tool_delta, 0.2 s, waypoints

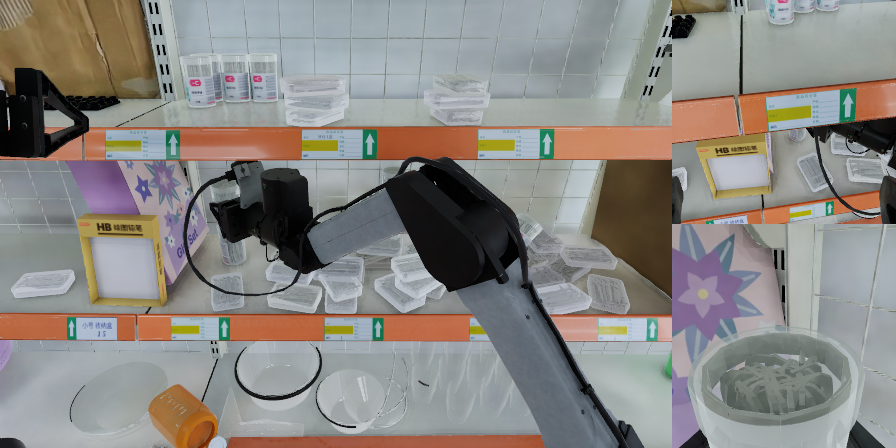R -202 312 684, -72 2 70, 70 0 72, 49. L -291 88 383, 14 33 93, 99 0 -15, 98. Camera 438, 0 46 89, 100 0 0

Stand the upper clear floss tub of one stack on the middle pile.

R501480456493500500489 L500500500500500500501
